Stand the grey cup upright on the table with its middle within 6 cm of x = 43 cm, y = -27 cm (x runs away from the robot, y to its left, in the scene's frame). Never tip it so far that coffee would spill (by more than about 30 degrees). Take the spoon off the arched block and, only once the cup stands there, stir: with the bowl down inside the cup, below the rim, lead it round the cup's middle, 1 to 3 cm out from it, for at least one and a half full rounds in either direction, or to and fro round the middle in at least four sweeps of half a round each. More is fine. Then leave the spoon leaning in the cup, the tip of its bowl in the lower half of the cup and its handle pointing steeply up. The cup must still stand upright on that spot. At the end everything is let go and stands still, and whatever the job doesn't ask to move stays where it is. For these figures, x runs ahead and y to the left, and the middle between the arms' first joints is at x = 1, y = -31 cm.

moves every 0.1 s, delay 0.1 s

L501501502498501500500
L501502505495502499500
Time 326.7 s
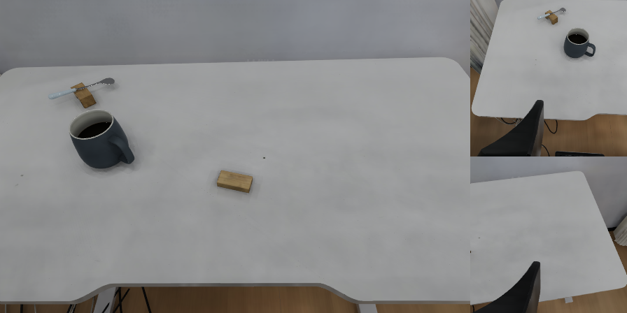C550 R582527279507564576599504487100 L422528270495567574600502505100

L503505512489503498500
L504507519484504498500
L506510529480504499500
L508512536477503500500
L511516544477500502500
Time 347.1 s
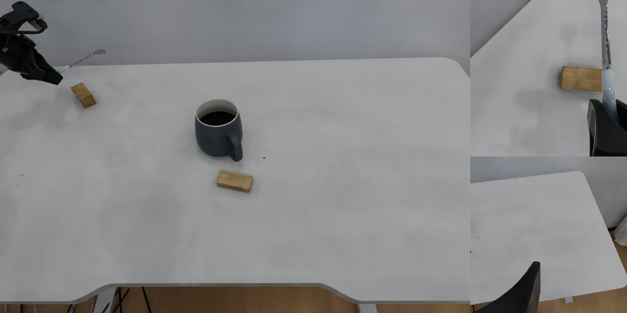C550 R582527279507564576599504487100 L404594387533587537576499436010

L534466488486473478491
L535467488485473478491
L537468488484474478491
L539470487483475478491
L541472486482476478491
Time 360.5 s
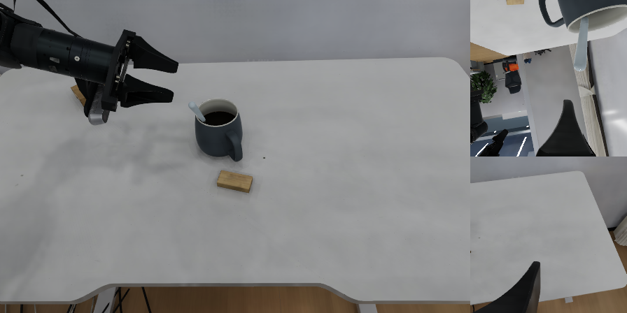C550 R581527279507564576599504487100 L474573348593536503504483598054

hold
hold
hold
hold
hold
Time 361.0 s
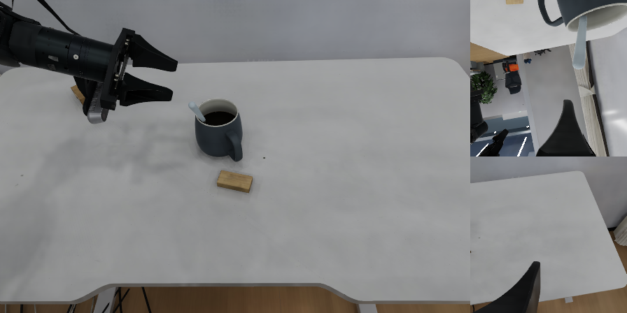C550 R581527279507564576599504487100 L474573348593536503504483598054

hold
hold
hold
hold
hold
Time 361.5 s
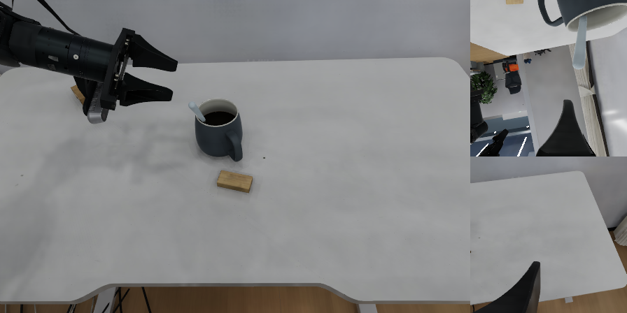C550 R581527279507564576599504487100 L474573348593536503504483598054

hold
hold
hold
hold
hold
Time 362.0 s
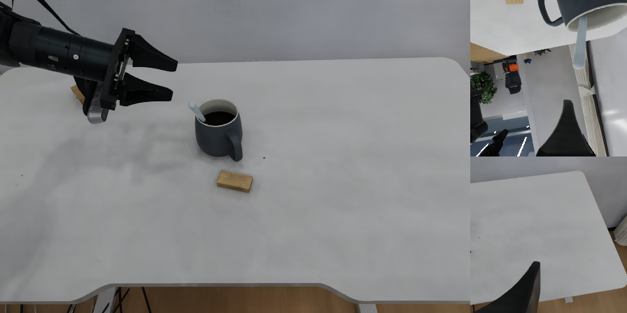C550 R581527279507564576599504487100 L474573348593536503504483598054

done
